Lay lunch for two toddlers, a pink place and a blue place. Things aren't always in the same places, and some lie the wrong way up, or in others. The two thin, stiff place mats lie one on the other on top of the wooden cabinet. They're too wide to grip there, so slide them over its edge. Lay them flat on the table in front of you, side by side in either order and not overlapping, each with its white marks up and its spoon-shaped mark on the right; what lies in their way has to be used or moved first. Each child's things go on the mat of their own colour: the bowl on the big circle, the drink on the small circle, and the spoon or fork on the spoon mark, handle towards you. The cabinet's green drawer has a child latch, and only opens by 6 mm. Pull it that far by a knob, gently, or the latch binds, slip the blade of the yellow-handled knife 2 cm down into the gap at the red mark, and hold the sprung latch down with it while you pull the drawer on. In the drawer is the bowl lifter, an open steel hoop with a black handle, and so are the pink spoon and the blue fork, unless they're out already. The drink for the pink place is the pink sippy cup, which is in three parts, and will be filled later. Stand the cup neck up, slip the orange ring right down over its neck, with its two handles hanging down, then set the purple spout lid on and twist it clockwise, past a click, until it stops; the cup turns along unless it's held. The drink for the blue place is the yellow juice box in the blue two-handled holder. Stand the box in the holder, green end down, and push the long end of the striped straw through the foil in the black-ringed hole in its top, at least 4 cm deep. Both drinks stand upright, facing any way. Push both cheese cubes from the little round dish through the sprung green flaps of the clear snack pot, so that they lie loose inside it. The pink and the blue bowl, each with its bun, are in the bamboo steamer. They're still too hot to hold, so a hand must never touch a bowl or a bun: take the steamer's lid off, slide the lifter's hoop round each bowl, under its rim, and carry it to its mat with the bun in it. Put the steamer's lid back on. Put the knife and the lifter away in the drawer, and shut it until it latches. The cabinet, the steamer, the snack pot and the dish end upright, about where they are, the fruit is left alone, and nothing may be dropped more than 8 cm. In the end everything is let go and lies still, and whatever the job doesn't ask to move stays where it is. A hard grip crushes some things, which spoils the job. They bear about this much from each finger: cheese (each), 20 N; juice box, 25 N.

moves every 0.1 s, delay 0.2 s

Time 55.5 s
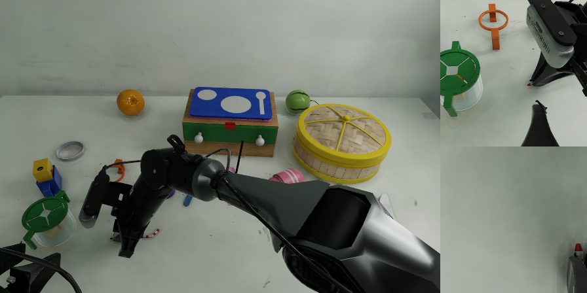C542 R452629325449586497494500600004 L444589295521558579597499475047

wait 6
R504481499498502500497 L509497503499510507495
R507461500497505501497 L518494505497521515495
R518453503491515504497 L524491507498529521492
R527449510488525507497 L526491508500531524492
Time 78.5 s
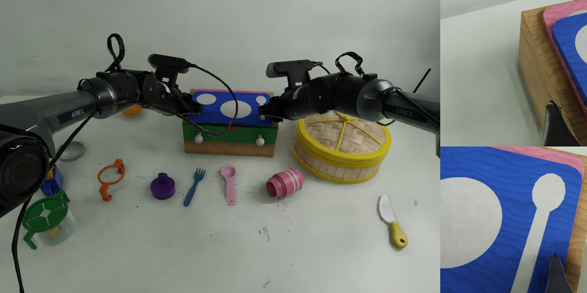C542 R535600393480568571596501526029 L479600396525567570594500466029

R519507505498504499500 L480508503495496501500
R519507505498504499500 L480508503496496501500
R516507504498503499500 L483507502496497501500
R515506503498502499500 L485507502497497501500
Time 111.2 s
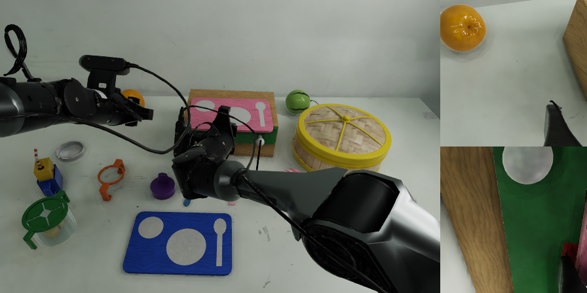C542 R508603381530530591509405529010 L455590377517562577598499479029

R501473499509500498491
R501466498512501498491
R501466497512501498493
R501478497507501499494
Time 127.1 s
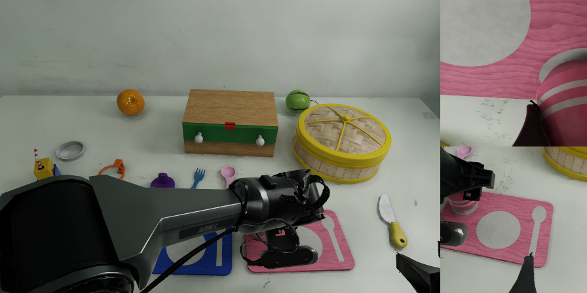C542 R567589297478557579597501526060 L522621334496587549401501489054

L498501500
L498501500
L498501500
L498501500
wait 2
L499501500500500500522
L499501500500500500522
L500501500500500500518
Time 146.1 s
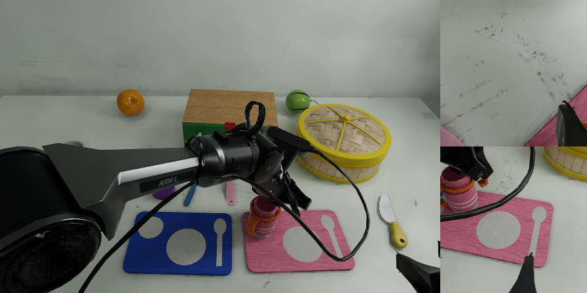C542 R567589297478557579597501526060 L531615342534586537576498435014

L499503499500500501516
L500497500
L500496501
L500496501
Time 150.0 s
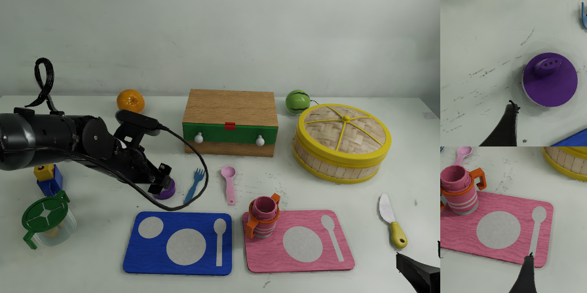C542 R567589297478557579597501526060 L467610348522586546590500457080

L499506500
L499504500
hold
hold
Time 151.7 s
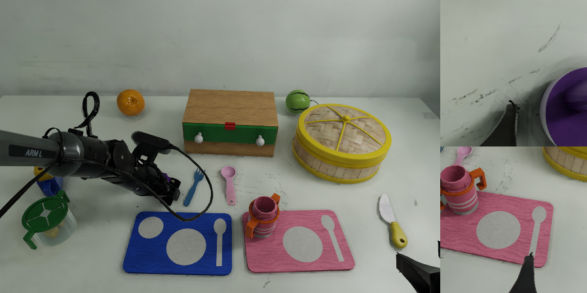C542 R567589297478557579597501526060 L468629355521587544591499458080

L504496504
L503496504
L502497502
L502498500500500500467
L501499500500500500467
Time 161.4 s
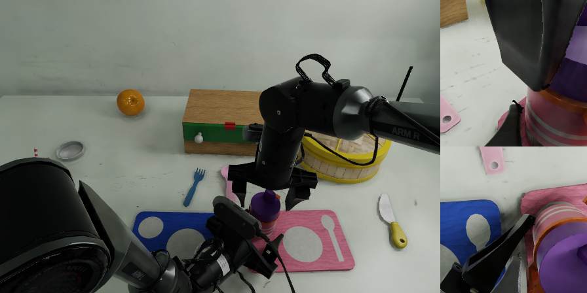C542 R523611332499600502600501491075 L524624330563534570574500433075

L499500505
L499500505
L499500505
L499500504
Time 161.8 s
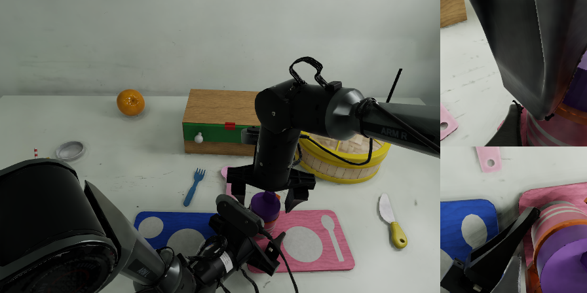C542 R523611332500600501600500491075 L524624331563534570574500433075

L499500502
R500499500500500500468 L499500501500500500469
R500499500500500500468 L500500500500500499469
R500499500500500500482 L500499500500500499482
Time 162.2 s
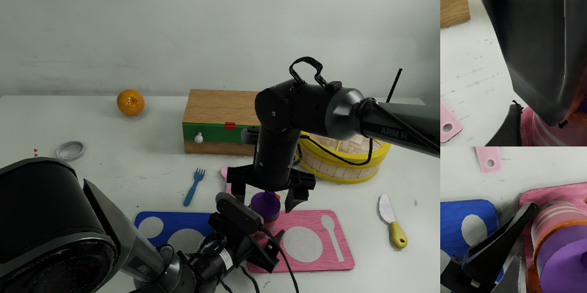C542 R523611332500600501600501490061 L524624332562535570575500434062

R500499500500500500490 L501499499500500499491
R500499500500500500490 L501499499500500499491
R500499500500500500490 L500499499500500499491
hold
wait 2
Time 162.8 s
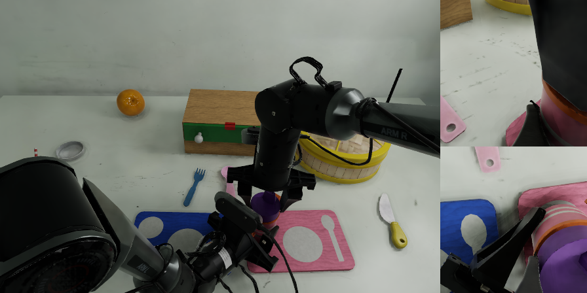C542 R523611331500600501600500490054 L524624332562535570575499434054

hold
R500500500500511500490
R500501500500522501490
R499503500500531501490
R499504500499534501490
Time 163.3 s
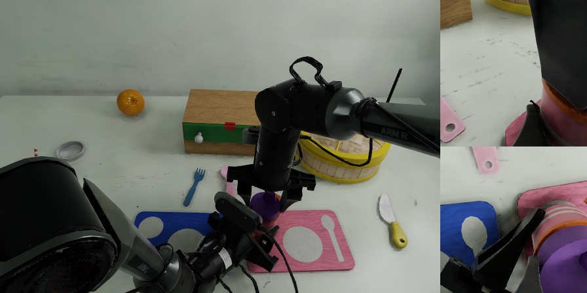C542 R523611331500600501598500481054 L524624332562534570575499434054

R499506500499534501490
R499507500499534501490
R499508501500534501490
R500509500499534501490
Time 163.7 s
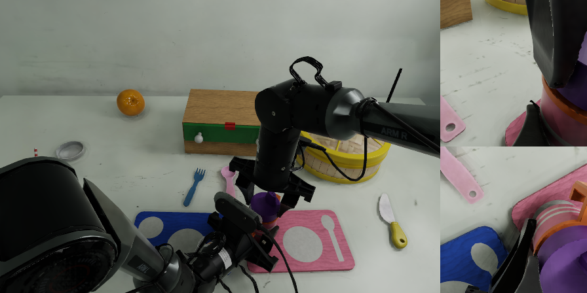C542 R523611331500600501584501445054 L524624332562534570575499434054

R500508499499535500490
R500509498498535500490
R500509498498535500490
R500508499498535500490
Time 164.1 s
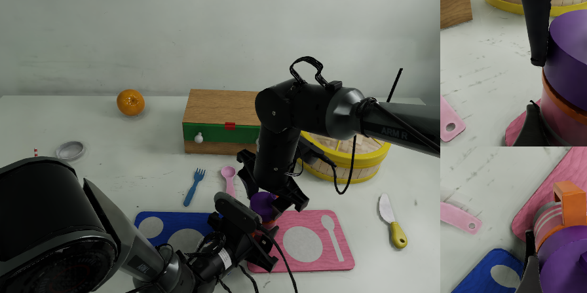C542 R523611332499600501556502417054 L524624332562534570575499434054

R500508499499524500490
R500509499499513500490
R500510500499505500490
R500500500500500500490
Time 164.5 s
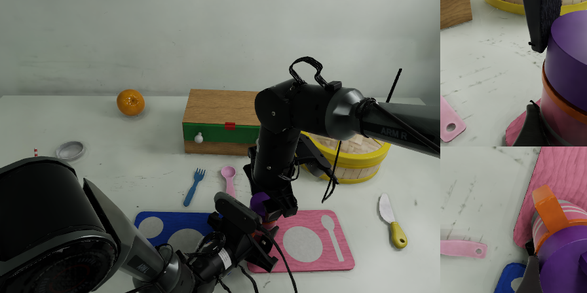C542 R523611332500600501532501405054 L524624332562534570575500434054

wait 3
R499499501
R499496501
R499496501
R499497501
R499497501
R499497501
R499497500
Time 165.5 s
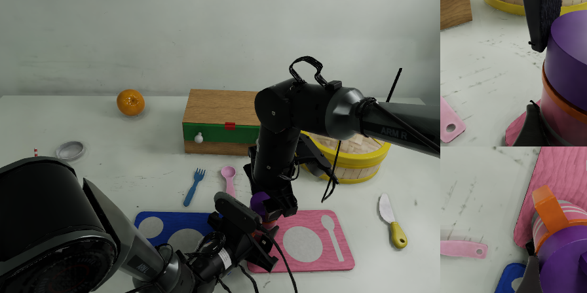C542 R523611332500600501533501405054 L524624332562534570575499434054

R499497500
R499498501
R499498501
R499498500
hold
L500502500
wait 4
R500499501500501500522
R500499501500501500522
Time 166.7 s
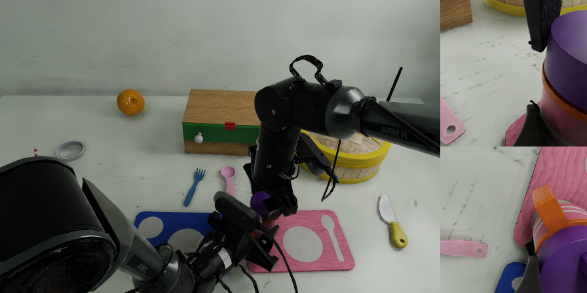C542 R523611332500600501533501405054 L524623332562534571575499434054

R500500500500500500513
R502505497
R502506497
R502505497
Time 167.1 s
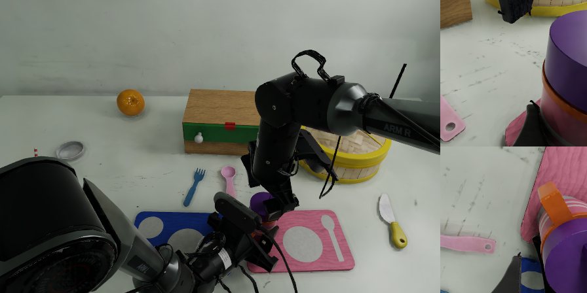C542 R522609333498600503530503405075 L524624332562534570575499434054

R504491494505498504500
R505477492512498508500
R509467490518493511500
R512463490521488511500
R519472485519479506500
R525481482518472501500
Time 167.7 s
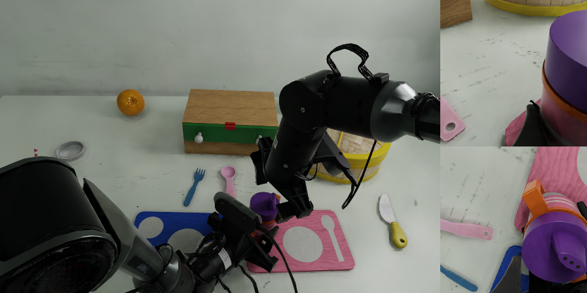C542 R526600328489598517535520409075 L524624332562534570575499434054

R531489480517467496500 L500500500500500500522
R532493480517466493500 L501500500500500500522
R533495480518466491500 L492492491500500500514
R533495479519466491500 L483483481
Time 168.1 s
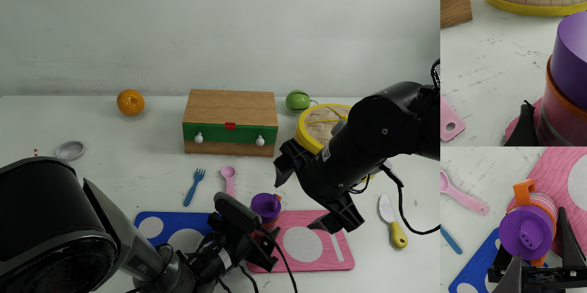C542 R535595320482594529564533431075 L524624332562534570575499434074

R533495479520467489500 L477473473
R532494480522468489500 L476467471
R532494480524470487500 L479457476500500500500
R532494481526471487500 L481450481
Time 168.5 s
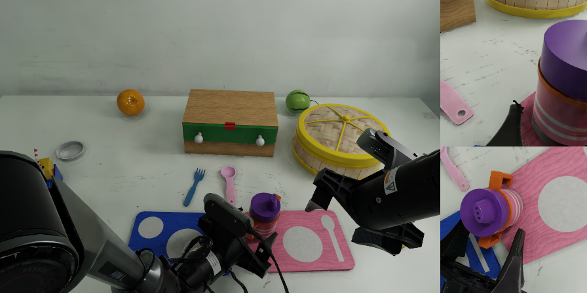C542 R547593311478589539587536467075 L518616326563534570575499434075

R532494481528474485500 L473460497488497504460
R531493482530477484500 L465474512477494507460
R529492484531481483500 L458499528468491511472
R528492485531485483500 L457513537465488513491
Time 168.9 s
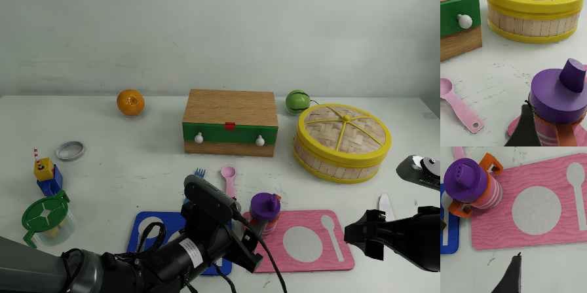C542 R558592303475579557596526505075 L510601324560541569577495436041

R522493490527489485500 L457520539465487517500
R518493493523493487500 L457521538466486520500
R510495498514496492500 L459523535469485522500
R505495501508498496500 L460523533471484523500
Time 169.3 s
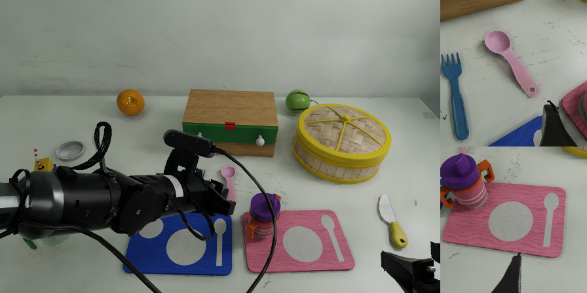C542 R566590297477562575597507525075 L497604338541573554587486453033

R502495504504500498500 L466519525478486521500
R501496504503500499500 L472514519483488517500
R501496504 L482508509490493511500
R501496504 L490504503495496506500
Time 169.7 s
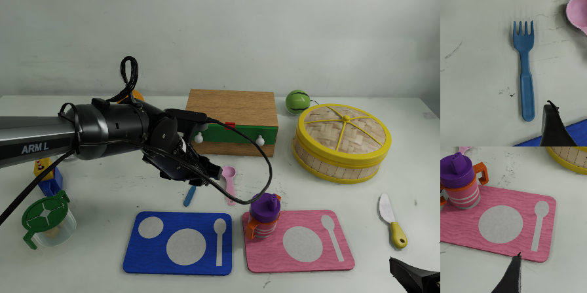C542 R567590297478559578596502527075 L487610348515592536595496469033

R500497503 L494502500498498503500
R500499501 L496501500
L498500500
L498500500
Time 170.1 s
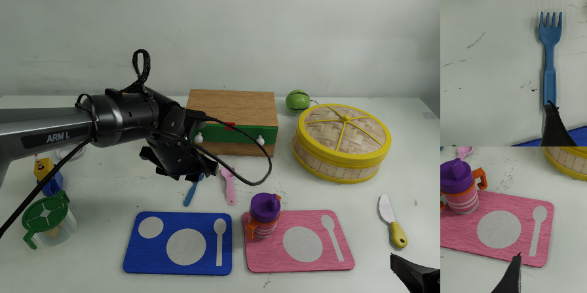C542 R567589298478557579596501526075 L485611349510594533596499472033

hold
hold
hold
hold
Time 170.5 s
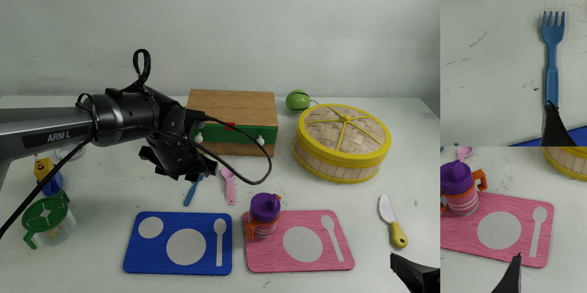C542 R567589298478557579597501526075 L484611349509594533596500473033

hold
hold
hold
L502516506
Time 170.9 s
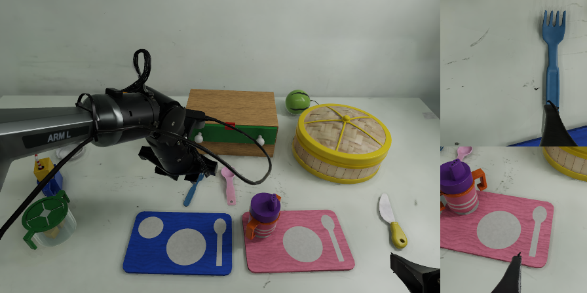C542 R567589298478557579597501526075 L484611349509594533596500473033

L503532513
L504538516
L504535516
L504526514
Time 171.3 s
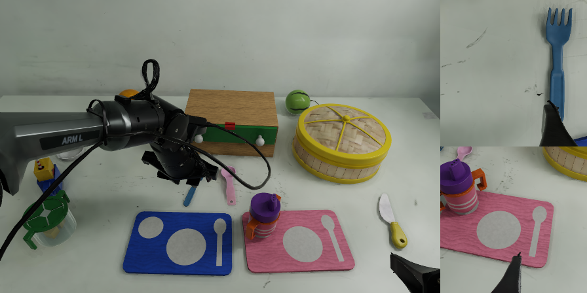C542 R567589298478557579597501526075 L484620351508595531596501473033

L504520512
L503515509
L503512506
L502506504
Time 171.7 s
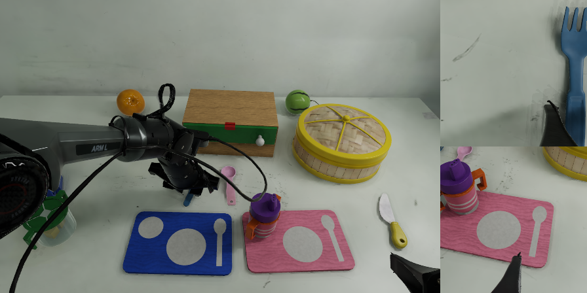C542 R567589298478557579597501526075 L485629354508595531596501473033

L501502503
L501503501
L500502501
L500502501
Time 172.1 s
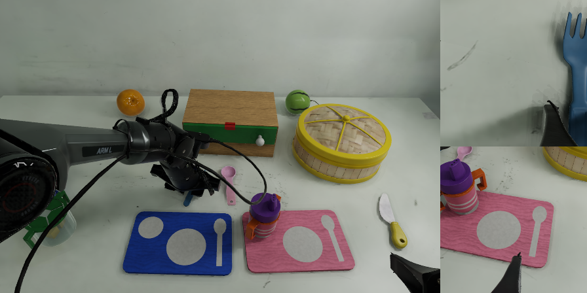C542 R567589298478557579597501526075 L486629355509594532596500473033

L500503501
L500503500
L500502500
L499502499
L499502498
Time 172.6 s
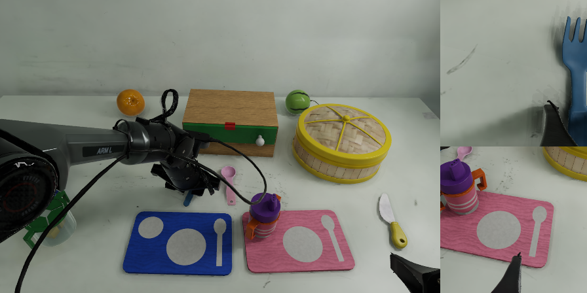C542 R567589298478557579597501526075 L486629356509594533596500473033

L499502499
L499502499
L499502499
L499502499
L499502499
L499502499
L499502499
L499502499
L500502499
L499501499
L500501499
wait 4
L500501499500500500475
L500501499500500500475
L501501498500501500489
L502501497
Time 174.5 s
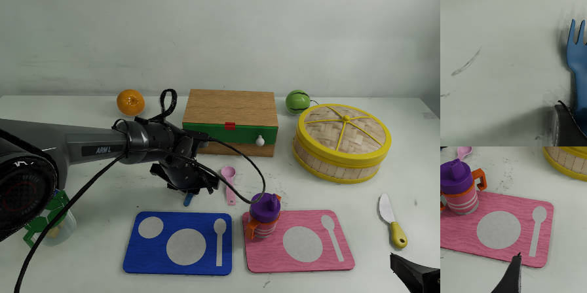C542 R567589298478557579597501526075 L485629356509594534597500474013

L502501498
L502501498
L502497498499500500504
L502493498
L501485498
L502477498
L503478499
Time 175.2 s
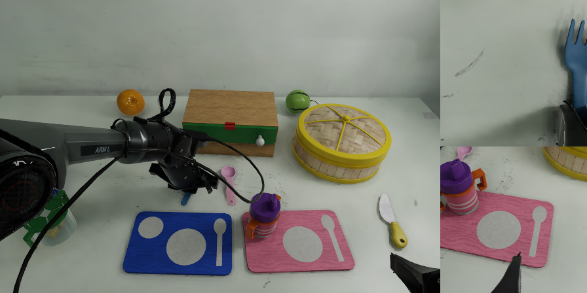C542 R567589298478557579597501526075 L485629356509594533596500474013

L504479502
L507480506504501497500
L508480507504501497500
L507480507504500497500
